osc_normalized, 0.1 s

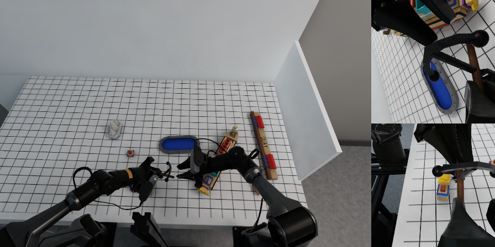R 197 -21 193, -8 86 -51, 99 1 -13, 32. L 197 68 178, 38 -63 -68, -57 42 -71, 9. Camera -101 -35 988, 54 0 -84, 3 -100 2

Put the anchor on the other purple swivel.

[-0.003, 0.014, -0.007, 0.000, 0.000, 0.000, 0.37, 0.000, 0.000, 0.000, 0.000, 0.000, 0.000, 1.00]
